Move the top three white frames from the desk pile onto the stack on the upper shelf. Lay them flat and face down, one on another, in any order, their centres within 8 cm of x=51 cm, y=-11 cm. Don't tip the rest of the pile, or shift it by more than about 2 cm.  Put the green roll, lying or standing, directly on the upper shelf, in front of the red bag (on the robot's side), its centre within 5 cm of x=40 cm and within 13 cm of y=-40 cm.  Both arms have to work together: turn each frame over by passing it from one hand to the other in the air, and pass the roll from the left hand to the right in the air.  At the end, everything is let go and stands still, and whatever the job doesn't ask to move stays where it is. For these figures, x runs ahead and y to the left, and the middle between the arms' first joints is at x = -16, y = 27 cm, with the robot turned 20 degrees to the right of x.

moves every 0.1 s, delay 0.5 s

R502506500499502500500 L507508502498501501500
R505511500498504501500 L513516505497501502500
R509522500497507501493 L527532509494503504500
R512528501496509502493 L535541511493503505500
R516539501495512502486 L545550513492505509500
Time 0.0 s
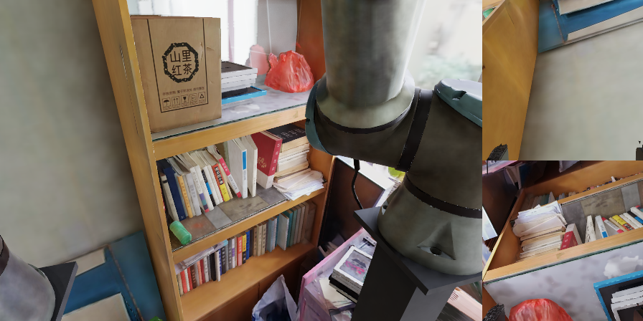C530 R566477422490588547403501476088 L388480379487588546404499473088

R518543501494514503492 L547553514493505511500
R521549500494516503485 L549554514496506515500
R521549500493516503492 L549554514498506517500
R521550500493516502485 L550552515504506521493
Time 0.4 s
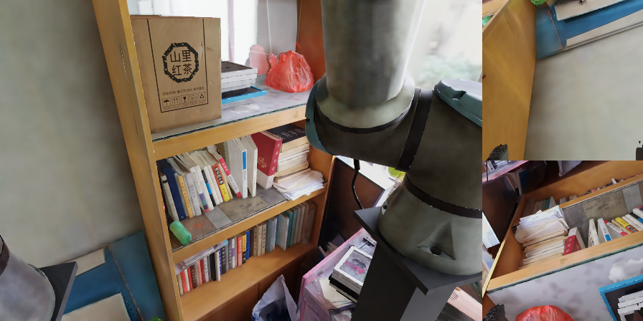C530 R569483422492589545401500483081 L396489382484590541403494476088

R521549500493516502493 L550551517507506523493
R521550500494516503486 L546542520515507524491
R521550500493516503492 L542535523519507523500
R521550500493516503485 L541535524522508523500
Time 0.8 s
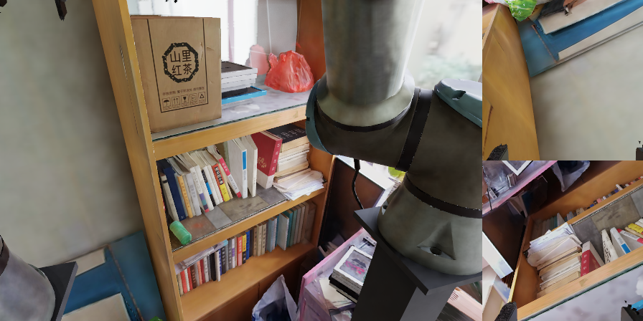C530 R576499422497592539400495502066 L414508387472589537404476483088

R520550500493517503491 L543541524521509523500
R520550500494516503485 L544547520520512523500
R520550500493516503492 L543549517519514522500
R520549500493515502485 L541549512518517522495
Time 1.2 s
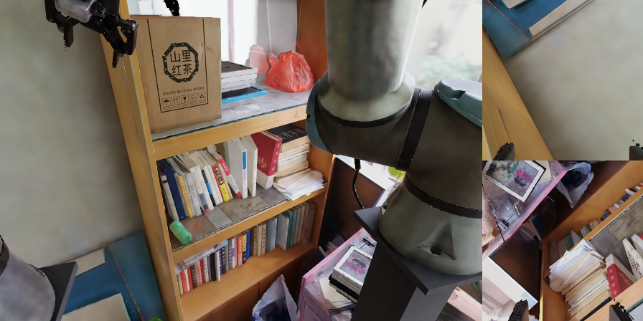C530 R583517422500595532403493522052 L430524394451570552414451485079

R519550500493516502492 L539548510516519521495
R518551500494515502485 L536545507514522521493
R517551500493514502492 L534543506512523520500
R516551500493513501485 L534539505510524520500
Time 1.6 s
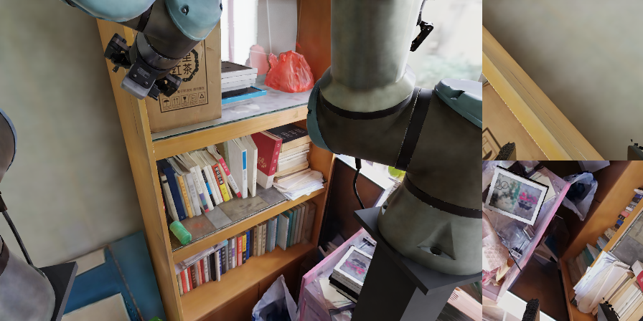C530 R590535422503597523409493542037 L446540402444538574428433481079

R515551500493512501491 L536536506509524520500
R513552500494511500485 L540534508508526519500
R512552500494510500492 L544535511507527517500
R512552500494510499487 L550540513506529514495
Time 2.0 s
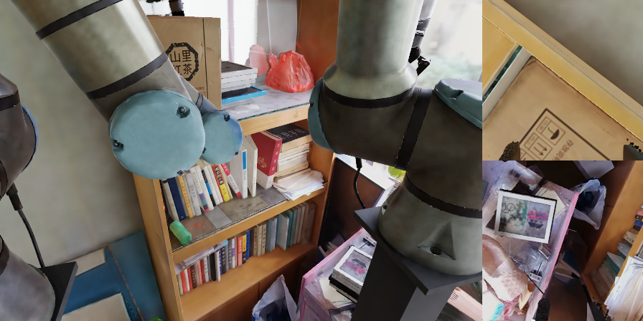C530 R597553423504599515419494559022 L459557406460510591444419484072

R510552501494509499494 L552545515505529513495
R509553501494508499495 L551552513505529510493
R508553501494508499500 L548556512504528508500
R508553501495507498500 L541563508503528506500
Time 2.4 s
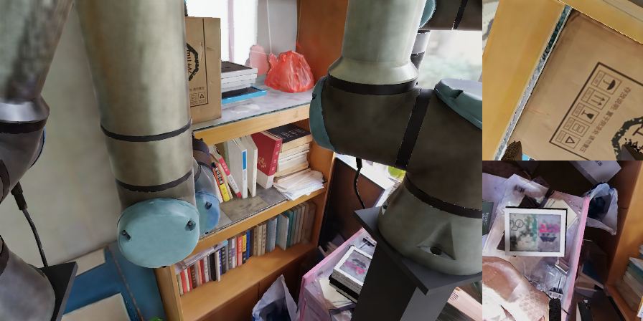C530 R602572423505600506429499570007 L474569409491493599460409490072

R506552502495506497500 L536566506502527505500
R505553501495505497500 L526571503501525504500
R504552502495504497500 L520572501501523503500
R503553501495503497500 L511574499501520502495
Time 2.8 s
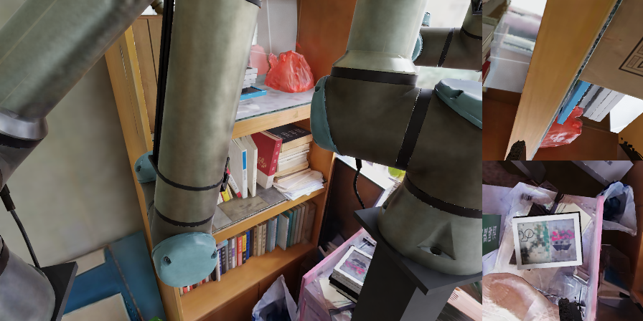C530 R606591423506600498437506577000 L492587413528488595471404497065

R502553502495502497500 L507574497502517501495
R501554502495502496500 L502575497502512500493
R500553502495501496500 L499575497501510500500
R499553502495501495500 L502574497500506501500
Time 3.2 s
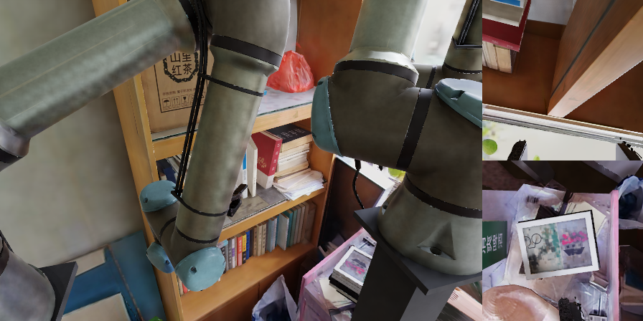C530 R608610424509599491443513581000 L504612415558489581476403504065

R499553502495500496500 L506574496500504501500
R499553502495500495500 L520570491500502503500
R499553501494500496500 L530567487501503503500
R499553501494500495500 L541561483501504505500
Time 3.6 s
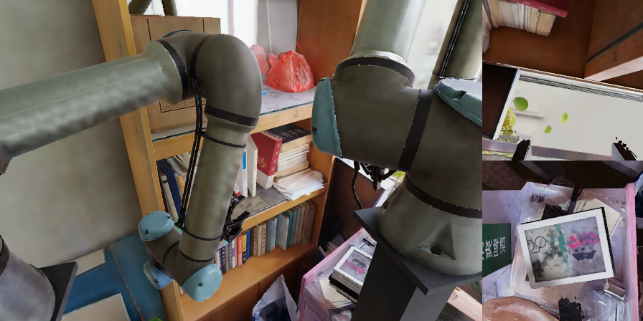C530 R608629424514598485445520581000 L505639414572488569478403506058

R499554501495500496500 L544559482501505505500
R498551501495500496500 L548554478501505506495
R499549502496501496500 L549552476501504505495
R499540501496500496500 L550549472502504505494
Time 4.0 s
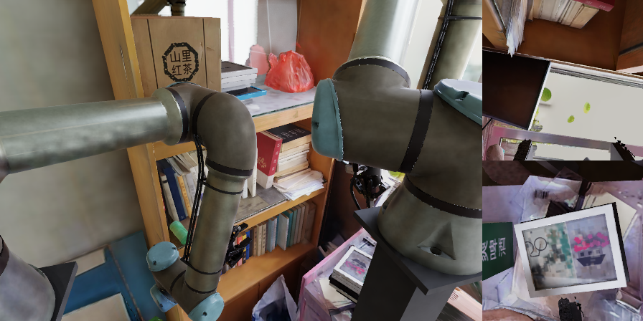C530 R608648425519596478447529580000 L511664411575490565481402507058

R499535500497500497500 L551547471502504505500
R499523500497500498500 L551544468503503506500
R499517500 L552543467503502506500
R499507500 L547538467503501506500
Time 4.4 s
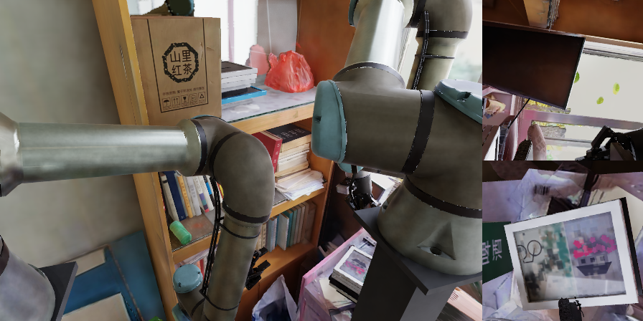C530 R608667426524593472449536578000 L528685404579494560488401506053

R499504499 L542533468503501505500
R500501500 L529523476502501504500
L520516483
L508507493
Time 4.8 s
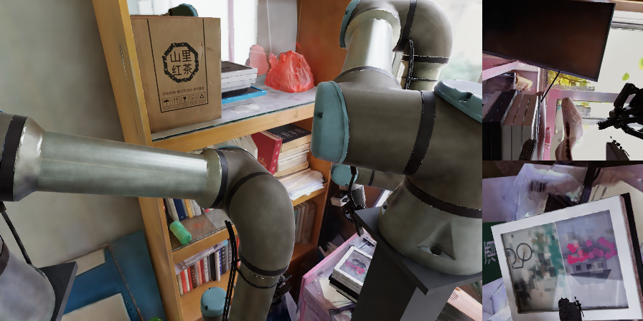C530 R608676426527591469451540577000 L547701393582498557495400503052

L503503496
hold
hold
R507508503497498497500 L510500503501503500500
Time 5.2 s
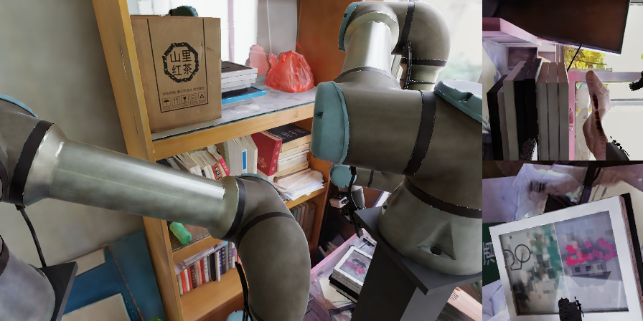C530 R607677426527591469451540577000 L559710384583500556500400501052

R514516506495496495500 L521499507500506500500
R528532513490493490500 L542498516500512500493
R537542517486491487500 L555497521498516500493
R542548520484490484500 L564494525499518499490
R541546518485491485500 L560495523498518499500
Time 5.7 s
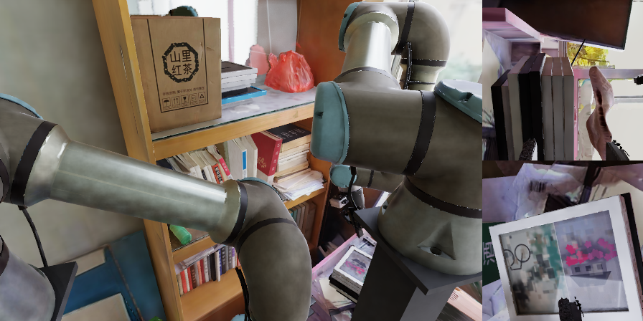C530 R608678426527591469451541576000 L561711383583500555500400500052

R530535513489493489500 L544496517499513499495
R521524509493495492500 L529499512499509500500
R508510504497498496500 L512500505500503500500
R503504502 L505500503
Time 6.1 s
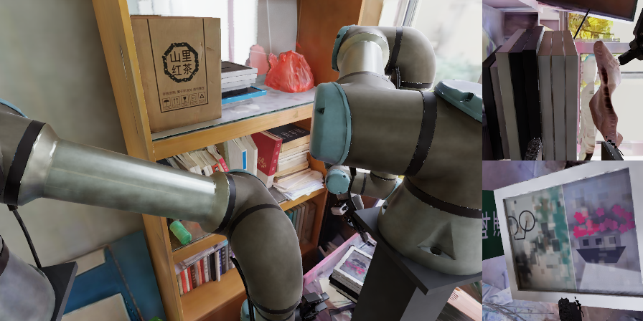C530 R620691432544580459451560563000 L578711390592501540500400502045

hold
hold
hold
hold
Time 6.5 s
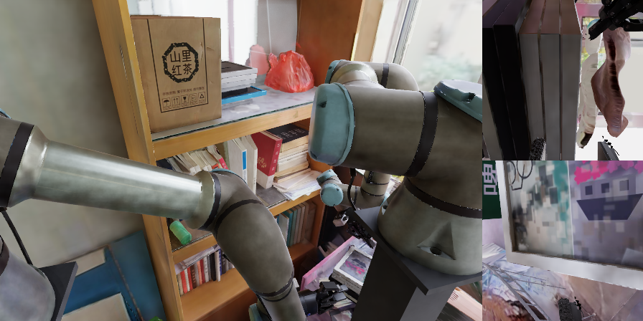C530 R629701436556569455455572553000 L591710395596501527500400503040

R505506494 L501500501
R510512489 L503500502
R516519481 L505500504
R518521480 L506500506
R509515481 L506500507
R499508485 L506499508
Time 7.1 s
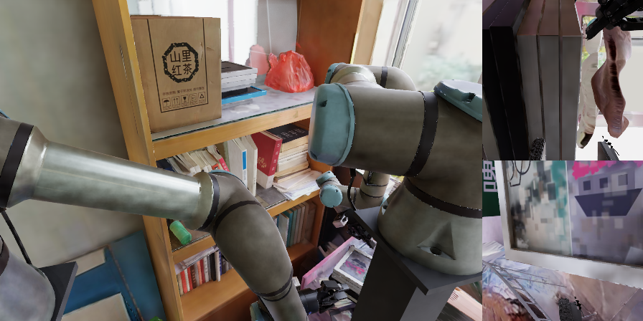C530 R629702436556569455455572554000 L591710395596501527500400502040

R489501486 L505499507
R487501486 L504499506
R485500484 L503500504
R486500485 L502500503
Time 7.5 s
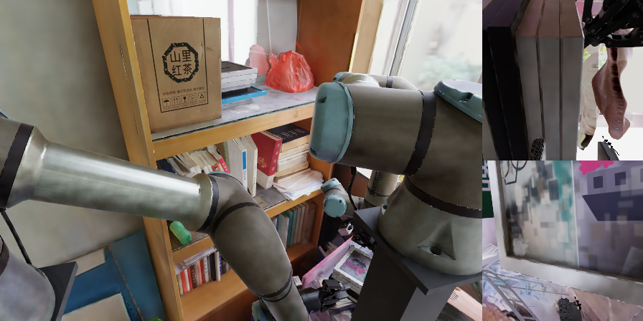C530 R634708429556569455455572554000 L593710396596501527500400502040

R486499486 L501500502
R488499489
R493499494 L500500502500500500460
R498499498 L500499502500500500460
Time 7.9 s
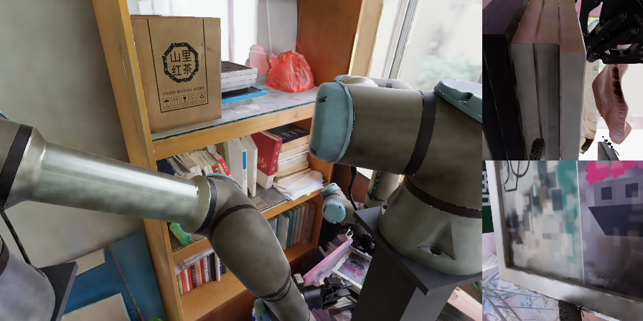C530 R630709424556569454455572553000 L595710398596501527500400502040

R500491504 L500499501500500500461
R499482507 L500499500500500500477
R495470510501500501500 L501499501500500500483
R491465511502500502500 L501499501500500500483
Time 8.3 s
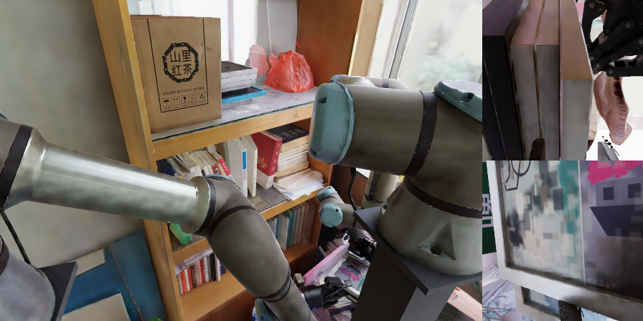C530 R626709419556569454455572553000 L595710399596501527500400502039

R479456509505501506500 L498489503500500500483
R469451508508502509500 L493479505
R461445506511503511500 L480473519505501503490
R459444507512503511500 L470476530508502506490
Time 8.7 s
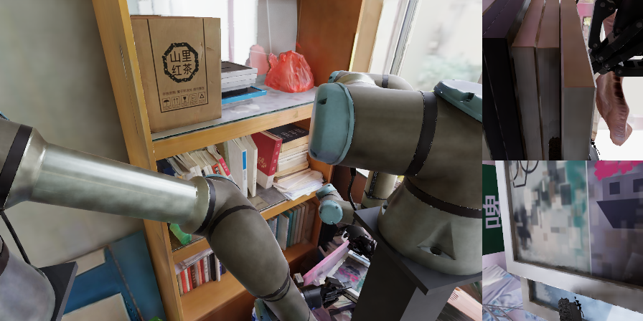C530 R625704421556569454455572553000 L595710399596501527500400503017

R459443508512503511500 L456479545513502510490
R459443510511503511500 L452480550514502511490
R459443513510503511514 L448480555516502512490
R459442516510503511505 L448480554516502513490
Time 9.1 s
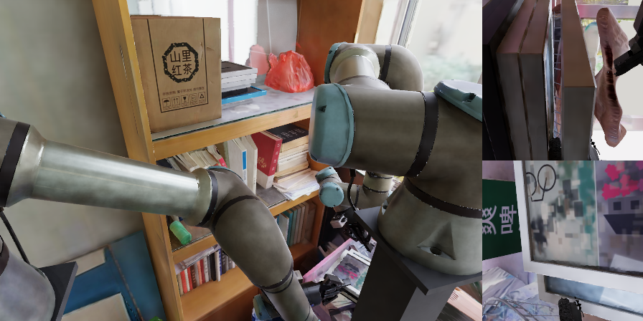C530 R615687424548578459450562560000 L592704400596502527501400502017

R460443519510503510513 L448477552517502514490
R461444522510503509500 L449473552518502515490
R461445524509502509515 L458463542522503517490
R461444525509502509509 L466456532525504520490
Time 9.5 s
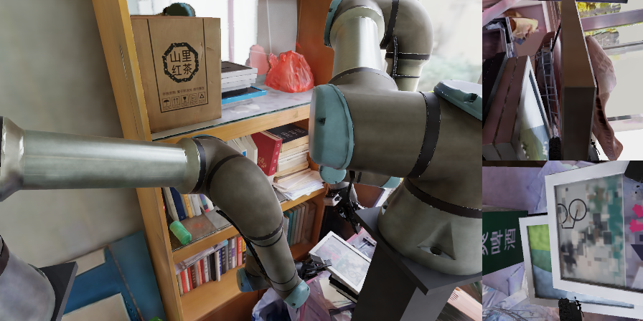C530 R600666427535589470445546570001 L575697418596510525514402484017

R462444526509502509516 L477449518527504521490
R462444526509503509509 L482447514526503522490
R462445525509503509516 L488442508526503521490
R461445525508503509508 L491439507526504522490
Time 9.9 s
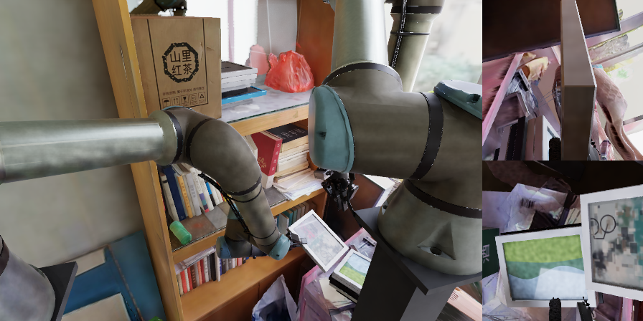C530 R585646434522595480442530576014 L557688436594523527532413463017

R465450522508502508514 L493432504527504521490
R469455521507502507506 L494428503526504521490
R479468515505501505508 L496429501524504519490
R485478511503501503500 L496434502521503518490
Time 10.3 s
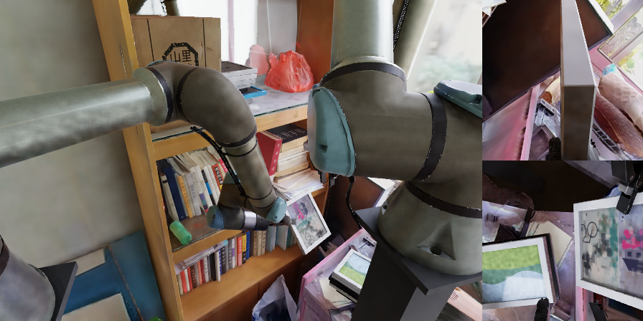C530 R571626443510599490442514580030 L549669442586538533550441436017

R493490505 L498452501516502513490
R497495502 L499466500511501509490
L500486499505501503490
L500493499
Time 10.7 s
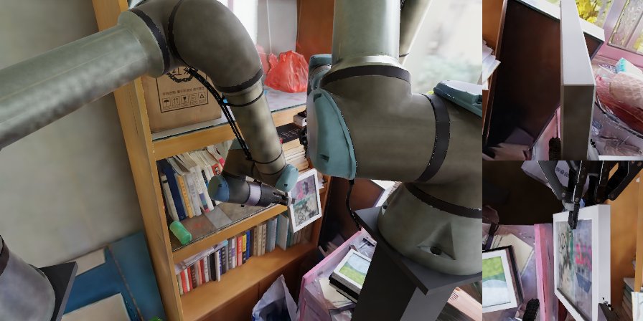C530 R560610450501600499444502583044 L547644443577548543557480420017

hold
hold
hold
hold
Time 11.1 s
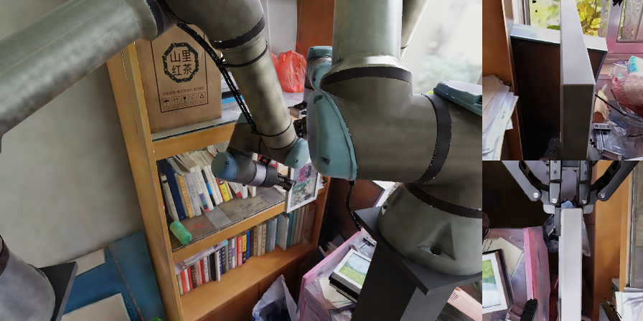C530 R558607451500600500444500583046 L546630443571550549557500418017

hold
R500508500500500501494
R499517499499500501494
R498522499499500502489
R498520499499500501495
R499511500500500501461
R500505500500500500466
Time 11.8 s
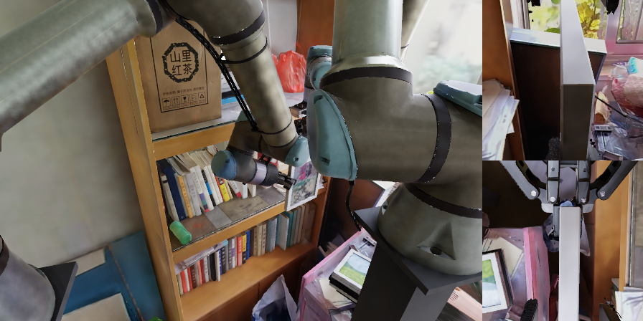C530 R558607452500600500444500583046 L546630443572550549556500417017

R500500500500500500466
R500500500500500500483
R500500500500500500484 L500500500500500500533
R500500500500500500484 L500500500500500500533
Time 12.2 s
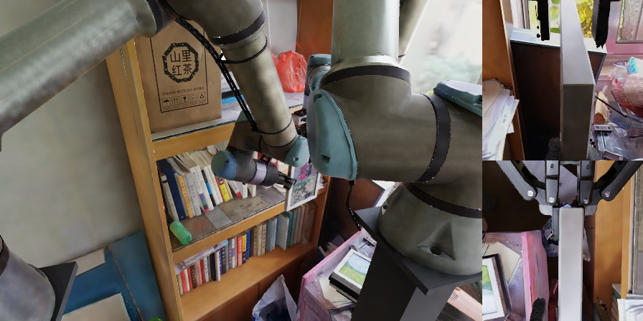C530 R558614451498600499444500583034 L546630443572550549556500417017

R500500500500500500484 L494501496500500500533
L487502492500500500523
R503490501503501500490 L477508484498500499510
R506480501505502499490 L473514480497500498500
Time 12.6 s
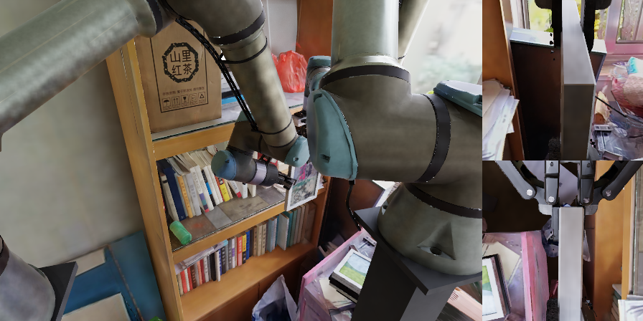C530 R558614451498600499444500583016 L546630443572550549556500417017

R512459501512503498490 L480534483490498492500
R516447500516504498490 L492549489486497487500
R519434496522506497490 L499563493481496483500
R519430494523507497490 L501562493481496483500
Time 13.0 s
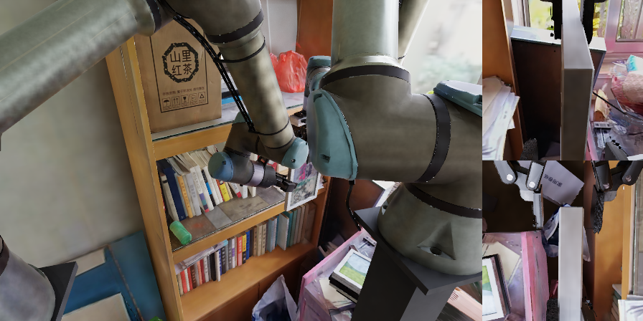C530 R558614451498600499444499583016 L542631441572550549556499417050

R519427490526508497490 L501563493481496483500
R520427489528508497490 L501563493481496483500
R517428490530509498490 L502563492481496483500
R516428493531509498490 L504562491480496483500
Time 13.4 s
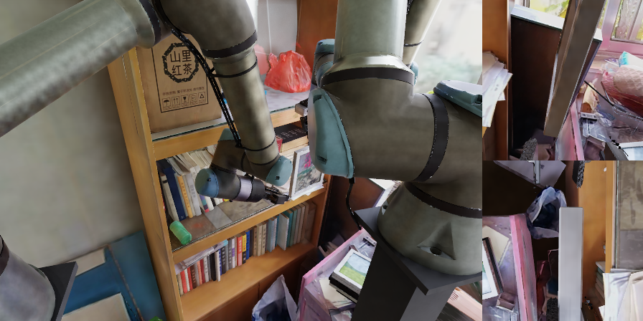C530 R563597451501598518448485584016 L537646436577547544557479421050

R514429502532508499490 L511558485480496483500
R513430508533507499490 L516555482480496482500
R499439517531503506490 L525549475480496482500
R486448519529499512490 L530545472480496482500
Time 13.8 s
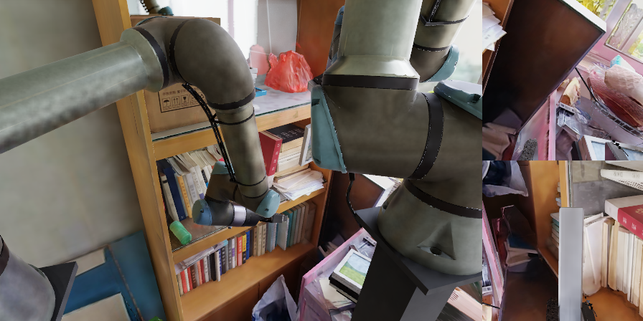C530 R570570447508587549455459579016 L538668433584538538553449433050

R466460520526492517490 L537537466481496483500
R456463517524488518490 L541531465482496484500
R446468517521483519490 L545525462483497485494
R444470517519481519490 L545522462484497486494
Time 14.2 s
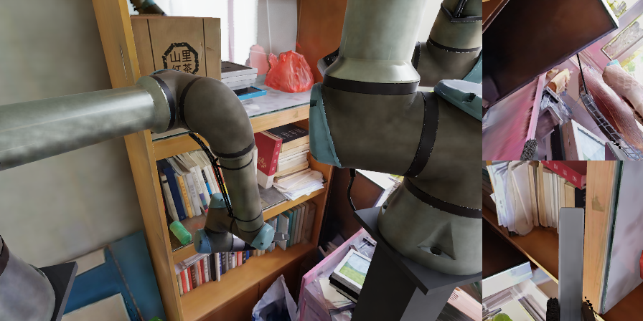C530 R574545449513560579462430560016 L543688428590527534542423451050

R440480518517478518490 L545521461484497486492
R437488517515476517490 L545520462484497486500
R439502512510476514490 L546520463485497486500
R442510507507477512490 L546520464486497487500
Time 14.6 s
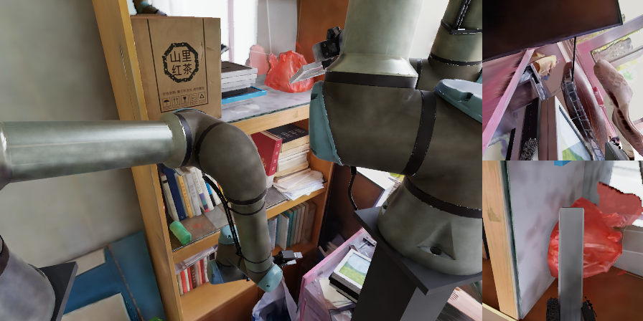C530 R559531456491533594475408530016 L558699416593516534526407473050

R458513502503483508490 L541519472490498491500
R471511501502488506490 L536517479493499495500
R488505500500495502490 L525513489497500498500
R494503500 L518510492
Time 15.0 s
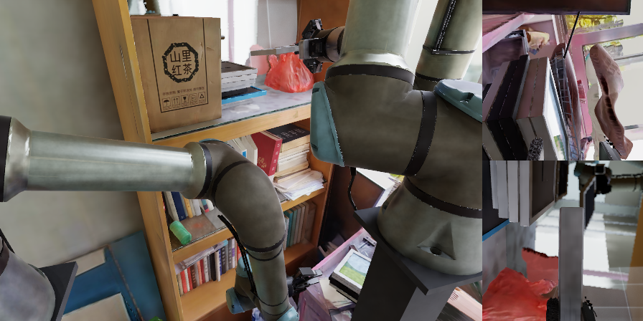C530 R537525462459510591491401507016 L574706403593505535509401492042

L508506497
L503503497
L500502498
L499501498
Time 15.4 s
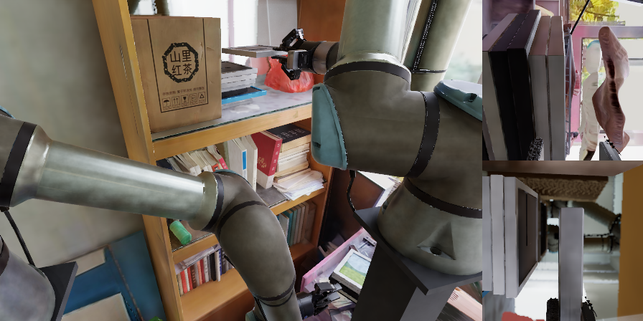C530 R525529462444503583498400503017 L588712395593501537500400503042

hold
hold
hold
hold
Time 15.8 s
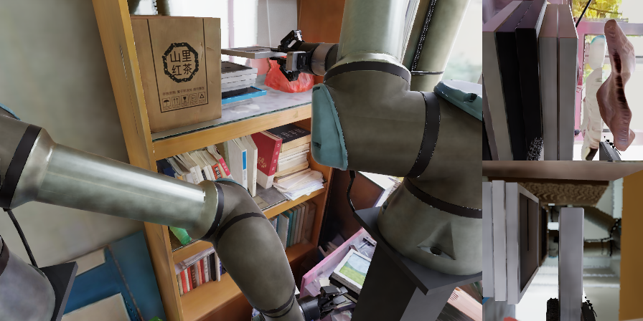C530 R525530462444504582498400503017 L590713394593501537500400503042

hold
hold
R492503505
R483507511501500501490
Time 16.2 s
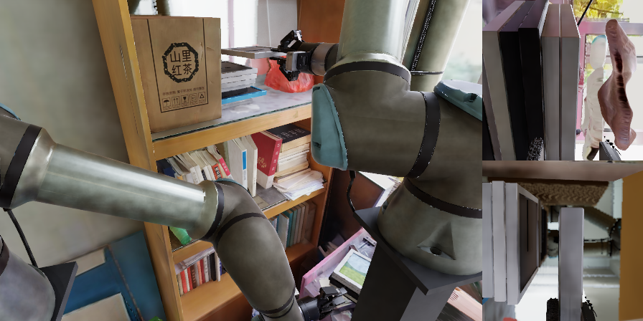C530 R525529462443504582498400503017 L590714394593501537500400503042

R467514522501499502490
R457518529502498502490
R454519531502498501490
R459518530501498501490
R469517526
R476516524
R487515514
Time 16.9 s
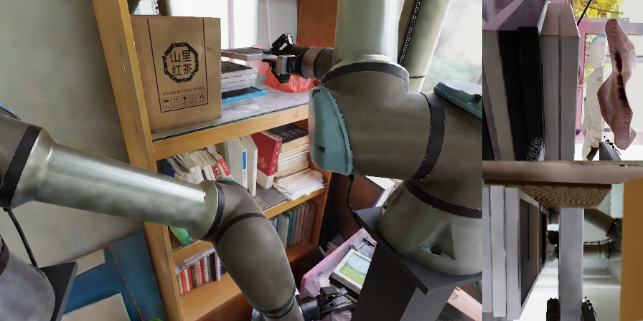C530 R515533468443501582499400501017 L590713394593501537500400503042

R494514507
R499509501
R500504501
R500500501500500500529
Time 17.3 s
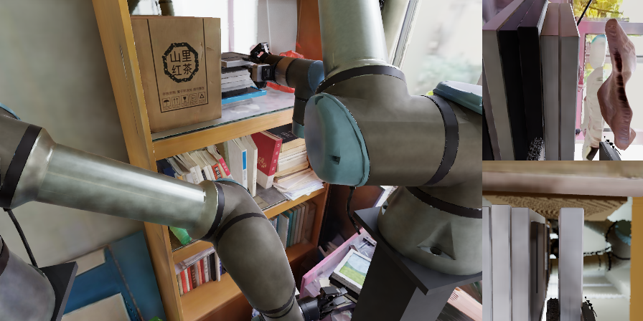C530 R502539478441500581500400500017 L590713394593501537500400503042

R500500501500500500529
R500500501500500500529
R500500500500500500519
R507500491500500500506
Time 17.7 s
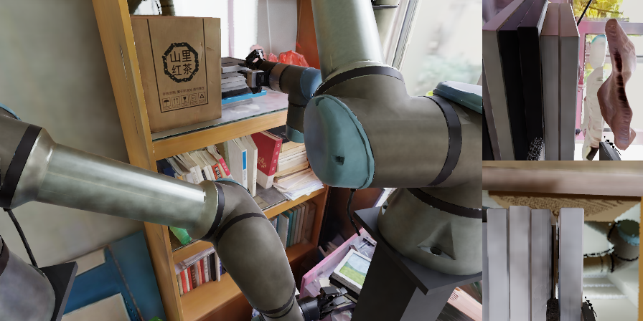C530 R501543480441500581500400500017 L590713394593501537500400503042

R513501483
R530508473498502498500
R540513471497503496500
R553530483492507490500
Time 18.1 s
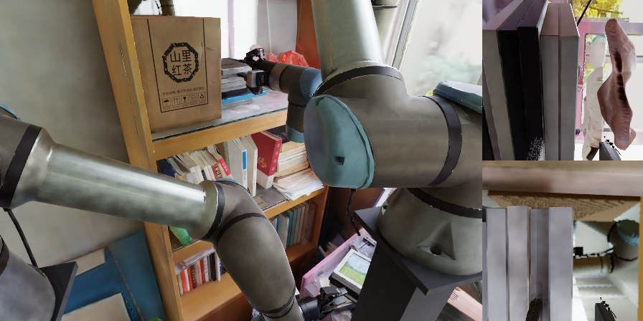C530 R501542480441500581500400500046 L590713394593501537500400503042

R556541498489509487500
R559552506486510484495
R559552504486509485495
R558554499485508485493
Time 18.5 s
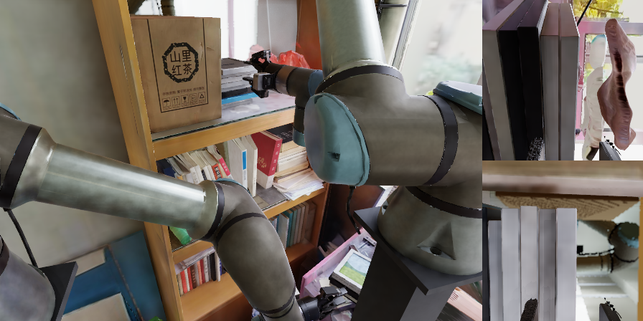C530 R509545472443503582498400503046 L590713394593501537500400503042

R557555496484507486500
R555556490483506487495
R553558487483505488500
R546561481481503490494
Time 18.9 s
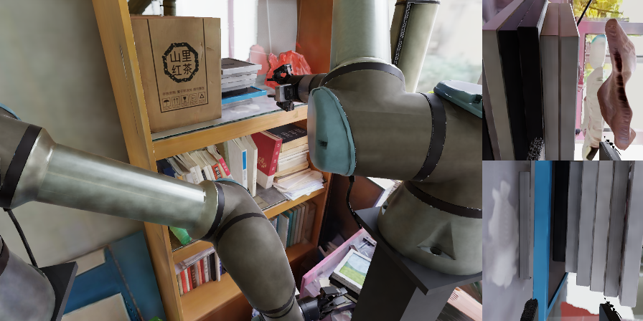C530 R530562472454525585482403519041 L590713394593501537500400503042

R541563477479502491500
R529565470477501495494
R521567466475501496500
R514569463474501498494
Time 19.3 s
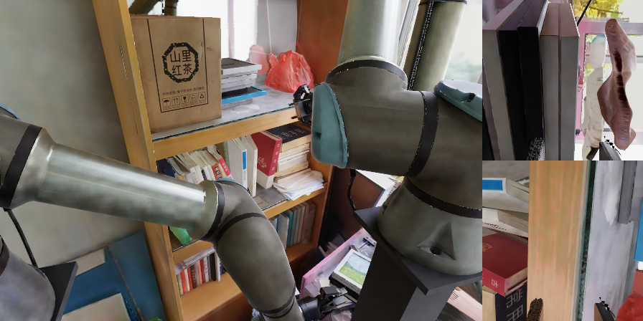C530 R550582470467549581468414540036 L590713394593501537500400503042

R514569464474501497500
R516569465475501496494
R519568467476500495500
R523568468476499494494
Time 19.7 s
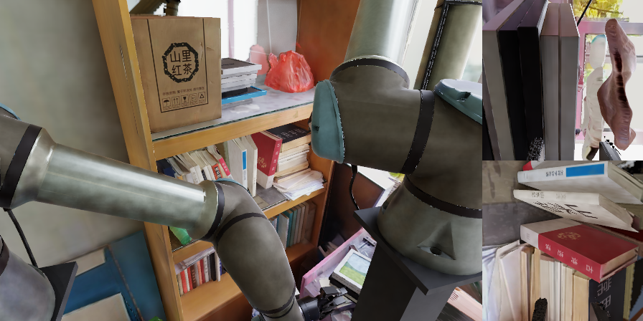C530 R562605460474572564463431562030 L590713394593501537500400503042

R525567469477498493500
R530566471477498491494
R533565472477497490500
R537564475477496489494
